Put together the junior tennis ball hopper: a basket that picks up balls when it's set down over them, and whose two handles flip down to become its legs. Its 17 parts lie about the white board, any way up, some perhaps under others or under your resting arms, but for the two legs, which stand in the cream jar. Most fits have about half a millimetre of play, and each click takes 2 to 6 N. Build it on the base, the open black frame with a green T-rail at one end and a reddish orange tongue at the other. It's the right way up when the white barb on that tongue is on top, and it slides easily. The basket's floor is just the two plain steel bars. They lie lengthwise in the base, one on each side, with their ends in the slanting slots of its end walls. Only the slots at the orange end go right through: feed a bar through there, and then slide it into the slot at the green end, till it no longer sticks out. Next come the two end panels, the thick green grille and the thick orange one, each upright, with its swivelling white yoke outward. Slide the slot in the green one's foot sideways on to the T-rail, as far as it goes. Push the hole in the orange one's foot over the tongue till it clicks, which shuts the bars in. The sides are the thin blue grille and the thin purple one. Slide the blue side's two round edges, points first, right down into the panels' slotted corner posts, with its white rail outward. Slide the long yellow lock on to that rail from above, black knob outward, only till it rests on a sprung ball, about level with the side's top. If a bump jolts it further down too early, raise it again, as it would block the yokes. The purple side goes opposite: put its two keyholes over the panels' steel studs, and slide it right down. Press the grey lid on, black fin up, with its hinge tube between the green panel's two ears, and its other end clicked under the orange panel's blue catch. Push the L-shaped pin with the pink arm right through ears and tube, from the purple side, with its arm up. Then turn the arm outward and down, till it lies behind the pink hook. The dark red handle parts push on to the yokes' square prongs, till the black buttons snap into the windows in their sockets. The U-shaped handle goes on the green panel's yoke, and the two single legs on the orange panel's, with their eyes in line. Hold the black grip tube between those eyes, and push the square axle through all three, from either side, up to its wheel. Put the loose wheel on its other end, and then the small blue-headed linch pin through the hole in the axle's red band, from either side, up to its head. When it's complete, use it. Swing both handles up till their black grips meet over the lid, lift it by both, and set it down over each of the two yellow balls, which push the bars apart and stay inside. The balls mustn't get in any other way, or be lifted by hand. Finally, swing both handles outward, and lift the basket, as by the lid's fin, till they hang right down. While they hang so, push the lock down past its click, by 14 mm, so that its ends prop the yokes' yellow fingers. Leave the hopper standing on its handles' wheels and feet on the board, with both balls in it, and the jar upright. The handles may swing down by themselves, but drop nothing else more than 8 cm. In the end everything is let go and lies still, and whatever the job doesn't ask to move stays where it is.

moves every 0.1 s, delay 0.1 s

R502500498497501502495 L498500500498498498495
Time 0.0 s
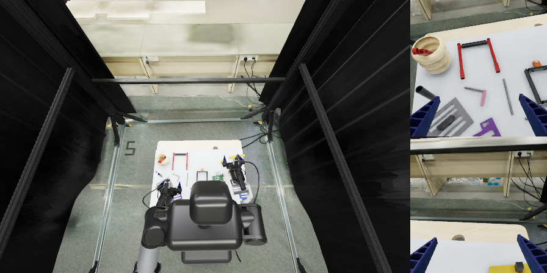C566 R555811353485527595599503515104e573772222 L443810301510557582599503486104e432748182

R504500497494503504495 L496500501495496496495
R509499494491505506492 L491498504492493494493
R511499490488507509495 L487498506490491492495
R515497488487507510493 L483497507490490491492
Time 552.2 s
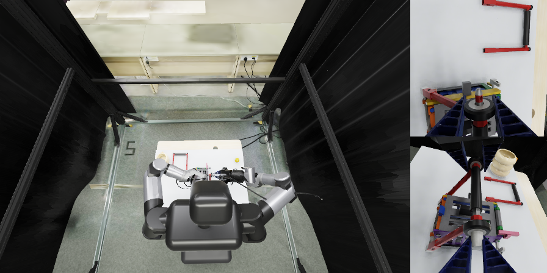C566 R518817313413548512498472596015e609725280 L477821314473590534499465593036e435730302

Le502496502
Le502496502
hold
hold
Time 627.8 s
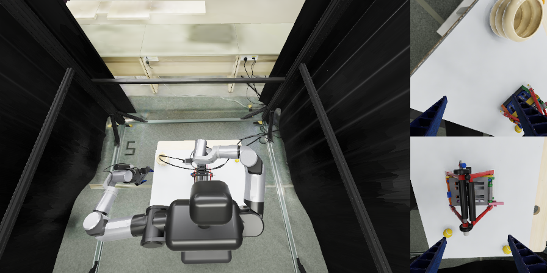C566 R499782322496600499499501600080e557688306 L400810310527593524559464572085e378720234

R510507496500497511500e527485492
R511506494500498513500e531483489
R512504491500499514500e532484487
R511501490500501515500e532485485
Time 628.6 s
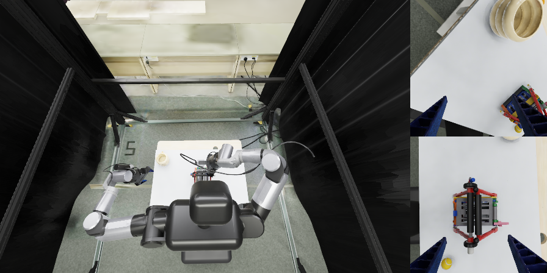C566 R504782317457590499498500600080e580677297 L400810310527593524559464572085e378720234

R502497495501502506500e511497492
R502500497e504499497
hold
hold
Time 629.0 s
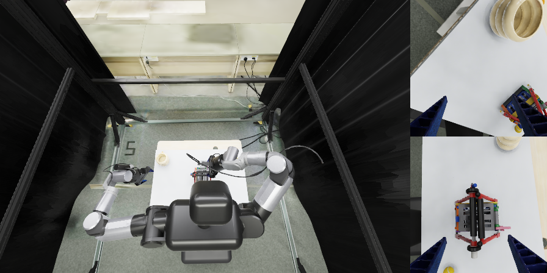C566 R505781315450587501500500600080e585676295 L400810310527593524559464572085e378720234

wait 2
R500510500
R500520500
R501531498
R501536499
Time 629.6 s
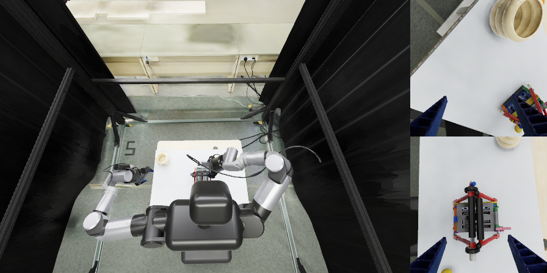C566 R505786316450587501500499600080e584679297 L400810310527593524559464572085e378720234

R501535498
R500520499
R499517499
R498519500e504523505
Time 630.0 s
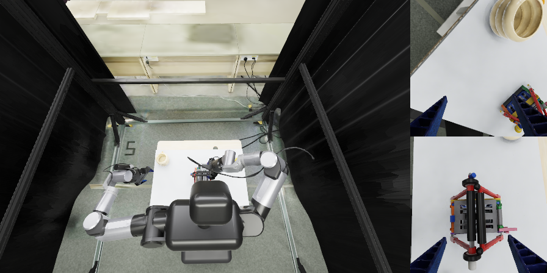C566 R505797316450587501500499600080e583687301 L400810310527593524559464572085e378720234

R499519498e506526504
R498514499
R498511500
R499510500
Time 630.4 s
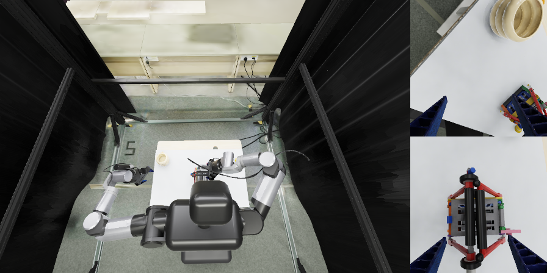C566 R504803316450587501500499600080e584695302 L400810310527593524559464572085e378720234

R500508500e510519498
R499507499e512522497
R497506500
R497506500
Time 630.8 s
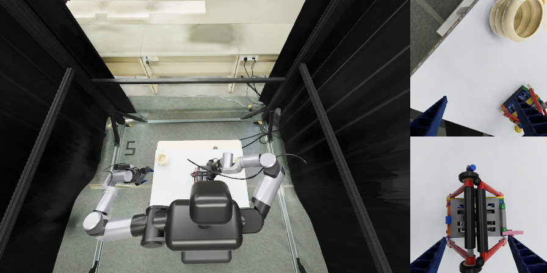C566 R504806316450587501500499600080e586701302 L400810310527593524559464572085e378720234

R497507500
R498504499e505515498
R499502499e507513497
hold
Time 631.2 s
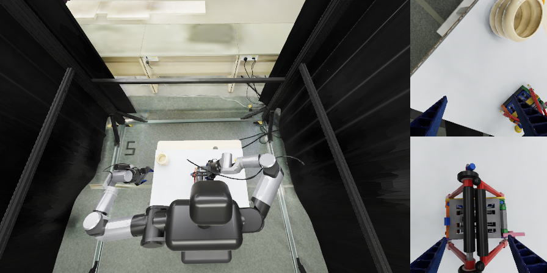C566 R503808316451587501500499600080e586704302 L400810310527593524559464572085e378720234

hold
hold
hold
R499503500
R497505499
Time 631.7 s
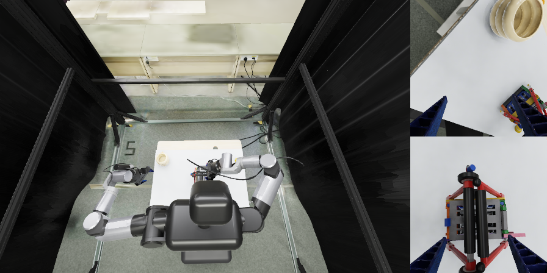C566 R503808316450587501500499600080e587705302 L400810310527593524559464572085e378720234

R496506498
R497507498e503516498
R498506498e505517497
R496505498
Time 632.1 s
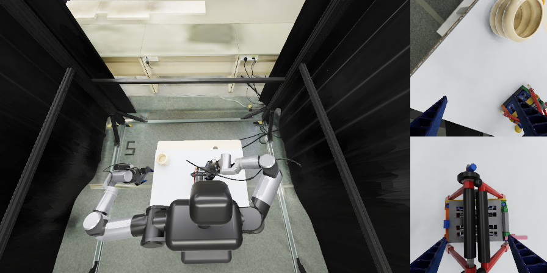C566 R502811315451587501500499600080e586709302 L400810310527593524559464572085e378720234

R496505499
R497505498
R497506499
R497507499
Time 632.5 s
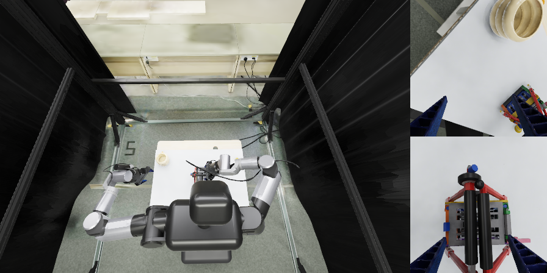C566 R501813315450587501500499600080e586712302 L400810310527593524559464572085e378720234

R497506499e500511499
R497506499e500511499
R496506500
R497505500
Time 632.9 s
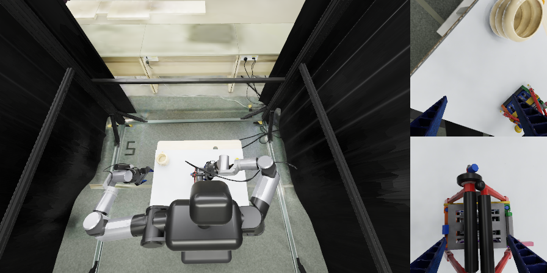C566 R499815315450587501500499600080e586715302 L400810310527593524559464572085e378720234

R496505500
R496506499
R497505499
R499504499
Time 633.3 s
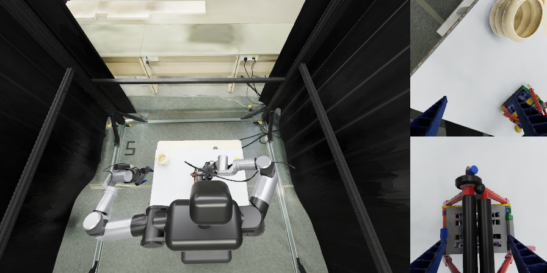C566 R498817315450587501500499600080e584717302 L400810310527593524559464572085e378720234

R498504499
R499503499
R500502499
hold
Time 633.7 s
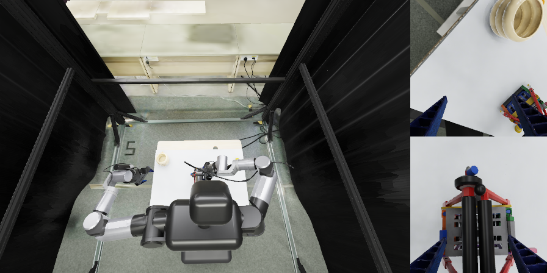C566 R497818315450587501500499600080e583718303 L400810310527593524559464572085e378720234

hold
hold
R500501499499499500460
R500500499499499500460
R500500500500500500460
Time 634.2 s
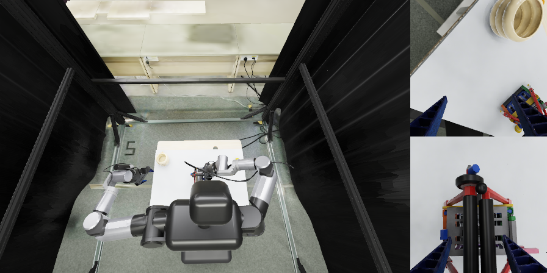C566 R498818314450587500500500600067e583718303 L400810310527593524559464572085e378720234

R499499500500500500460
R499499500500500500465
R499499500500500500465
R499500500500500500465
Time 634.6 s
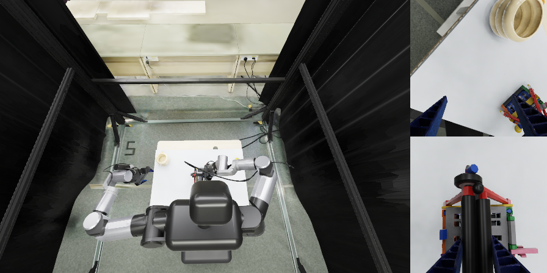C566 R498818315450587500500500600036e583718303 L400810310527593524559464572085e378720234

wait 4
R500494500
R500488500
R500478500
R497470502
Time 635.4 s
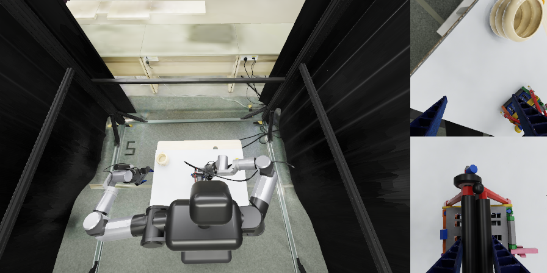C566 R499816314451587499500501600036e584716303 L400810310527593524559464572085e378720234

R501470500
R507473497
R518483491
R525491487
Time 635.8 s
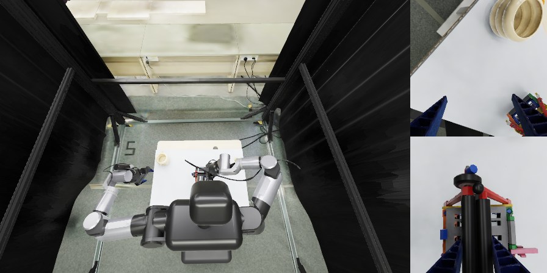C566 R502807313451587500500500600036e589709301 L400810310527593524559464572085e378720234

R526496485
R526497483
R527497484
R530499483
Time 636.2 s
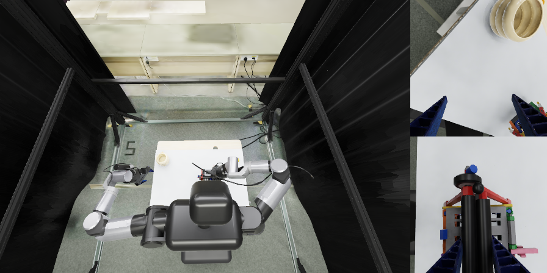C566 R513805307451587500500500600036e599706294 L400810310527593524559464572085e378720234

R529498483
R529498483
R529498483
R529498482e522495468
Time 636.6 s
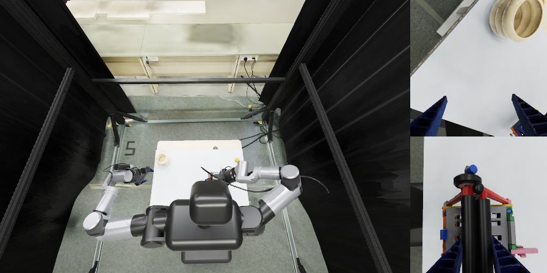C566 R527805301451587500499500600036e609702284 L400810310527593524559464572085e378720234

R529498483e521495467
R526498485
R515498491
R512499492
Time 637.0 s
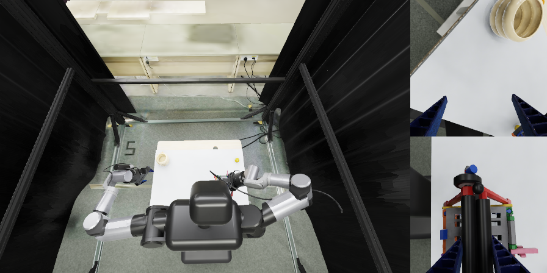C566 R539805295451587500499500600036e617699273 L400810310527593524559464572085e378720234

R512499493
R513500493
R509499494
R507499495
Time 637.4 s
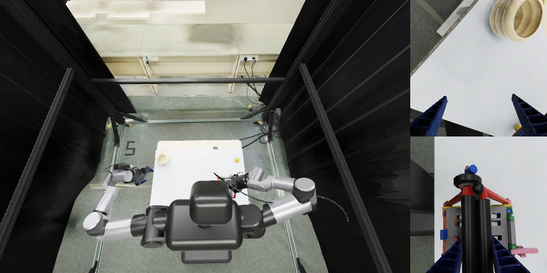C566 R544805292451587500499500600036e619697268 L400810310527593524559464572085e378720234

R506499496
R506499497e504501490
R503499498e503502492
R503500500
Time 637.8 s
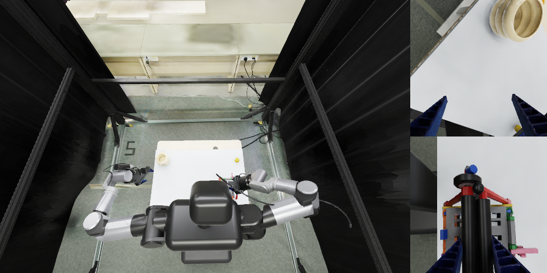C566 R547805290451587499499501600036e620697264 L400810310527593524559464572085e378720234

R503502500
R503502500
hold
hold
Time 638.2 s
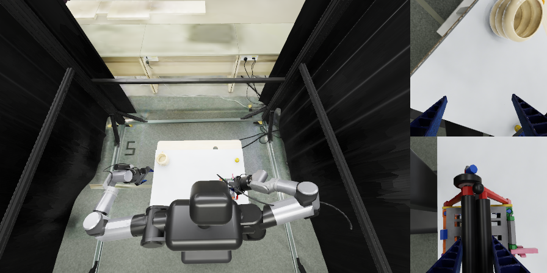C566 R548806290450587499500501600036e621697263 L400810310527593524559464572085e378720234

hold
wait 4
R500500501499500501490
R500502503498500501490
R501506504
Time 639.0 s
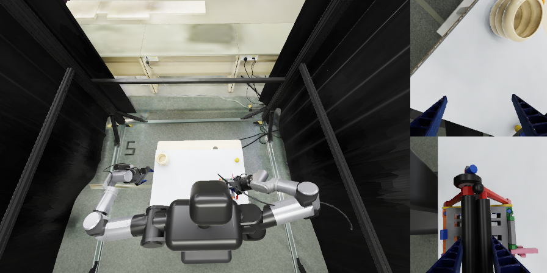C566 R548806290450586499500501600036e621697263 L400810310527593524559464572085e378720234

R501508502499500500490
R501510500
R501511499
R500510499
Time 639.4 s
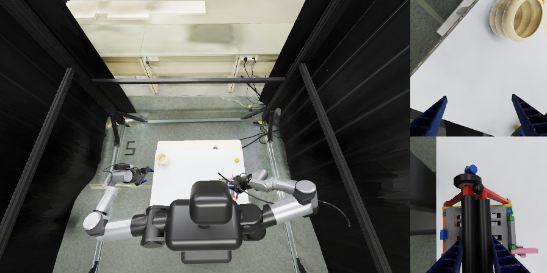C566 R548809291449586498500502600036e620699265 L400810310527593524559464572085e378720234

R500510500
R500510500
R501511499
R501507499
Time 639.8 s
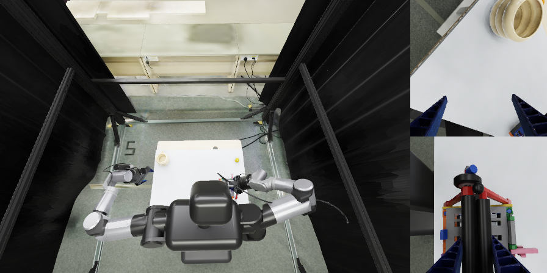C566 R548813291449586498500502600036e620702267 L400810310527593524559464572085e378720234

R501505499
R500506500
R500507499
R500506499
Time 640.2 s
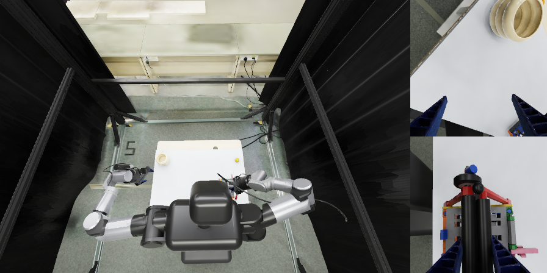C566 R548815291449586498500502600036e619703268 L400810310527593524559464572085e378720234

R500506499
R500506499
R501505499
R501504499
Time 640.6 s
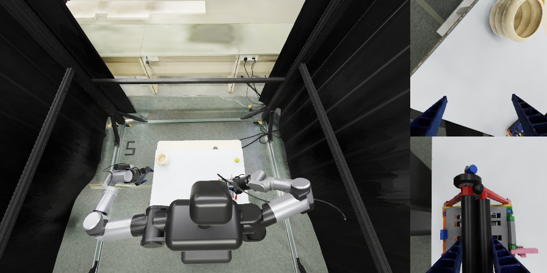C566 R548817291449586498500502600036e619705269 L400810310527593524559464572085e378720234

R500502500e501505498
Re501505497
hold
hold
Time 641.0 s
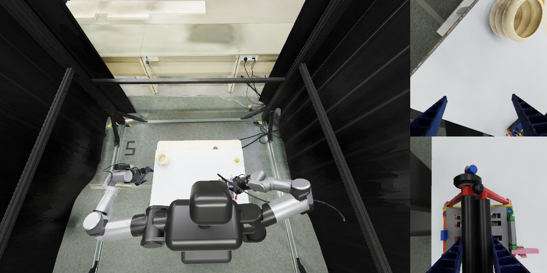C566 R548818291449586498500503600036e619706268 L400810310527593524559464572085e378720234

hold
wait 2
R501495500
R500490500
R499480500
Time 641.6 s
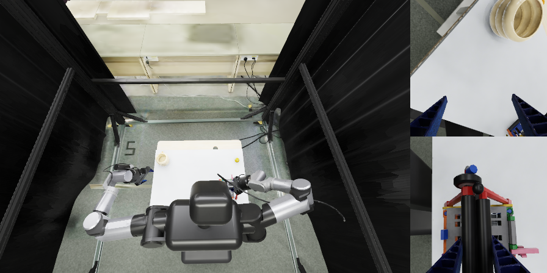C566 R549817291450587497500503600036e620705267 L400810310527593524559464572085e378720234

R497472501
R500472506500501501490
R502475511500503501490
R508485523501508500490
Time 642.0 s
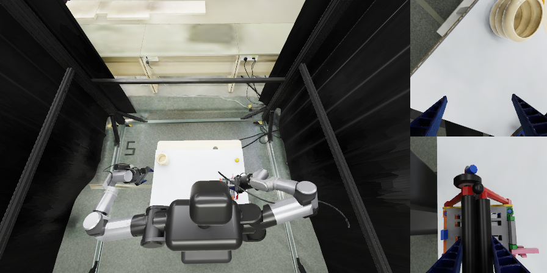C566 R549808292449586497501504600036e621699264 L400810310527593524559464572085e378720234

R511493532501511500490
R512497530501511500490
R511497530501511500490
R512498532500512500490
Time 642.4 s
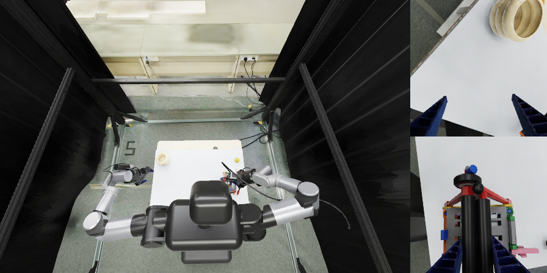C566 R553805302450586505516503599036e621697264 L400810310527593524559464572085e378720234

R512498534501511500490
R512498533500512500490
R513498535500513501490
R513497534501512501490
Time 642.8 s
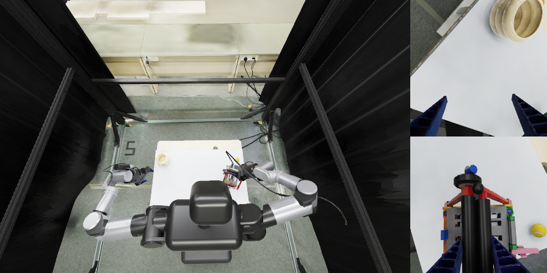C566 R558805315452587513532504595036e620699266 L400810310527593524559464572085e378720234

R513497534501512500490
R512497535501512500490
R512497535501512500490
R513497534501512500490
